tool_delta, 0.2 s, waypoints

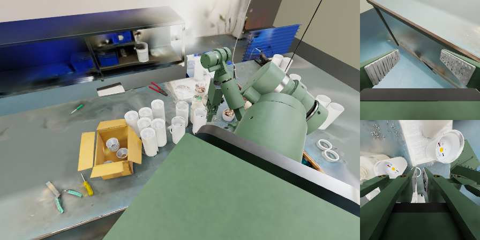R 155 671 623, -6 100 -7, 10 -7 -99, 13. L -691 798 -119, -61 69 39, 53 -1 85, 85. Base. Head -58 48. Camera 904, 0 74 67, 100 0 0

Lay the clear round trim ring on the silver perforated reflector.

R452490509505505492501 L500500500 B500500501 E501500
